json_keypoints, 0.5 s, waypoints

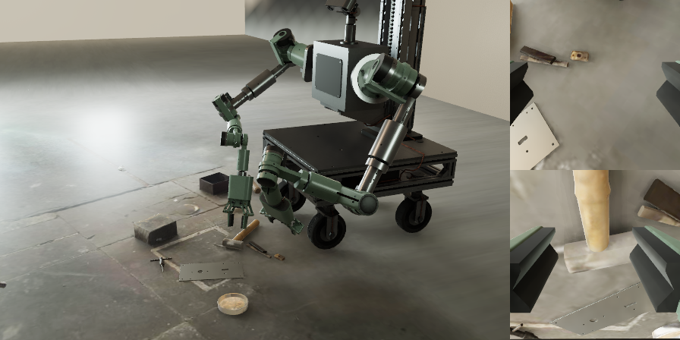R 398 -6 72, 20 29 -94, -65 75 9, 48. L 338 317 209, -40 -54 -74, -59 77 -24, 74. Camera 930 1680 946, -32 -88 -34, -94 34 0
{"right": {"points": [373.9, -40.1, 184.0, 419.9, -31.5, 68.4, 375.4, 19.7, 74.6]}, "left": {"points": [385.5, 382.2, 297.9, 309.8, 353.4, 197.5, 365.9, 281.0, 220.4]}}

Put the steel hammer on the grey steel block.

{"right": {"points": [372.7, -41.6, 133.1, 422.2, -23.9, 19.8, 374.1, 25.5, 27.8]}, "left": {"points": [385.7, 382.3, 298.0, 309.8, 353.9, 197.5, 366.5, 280.7, 220.7]}}
